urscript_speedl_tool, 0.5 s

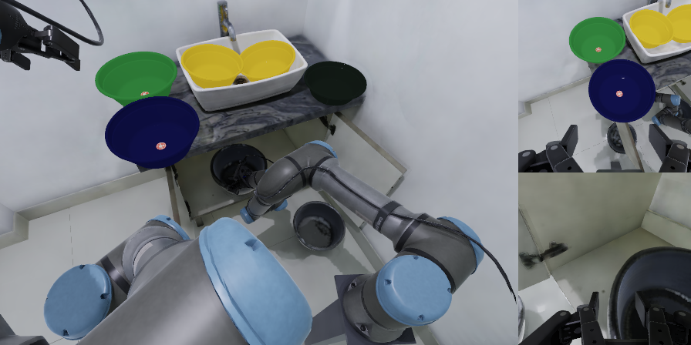R -124 1164 760, -73 61 31, 30 -12 95, 49. L -383 318 468, -3 87 49, 100 1 4, 88. Camera 1555, 2 82 58, 100 -3 0

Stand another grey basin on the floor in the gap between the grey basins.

speedl(in_tool([-0.016, -0.001, 0.012, -0.03, 0.00, 0.00]), a=5) # right
rq_move(152) # right
speedl(in_tool([0.000, 0.000, 0.000, 0.00, 0.00, 0.00]), a=5) # left
rq_move(0) # left
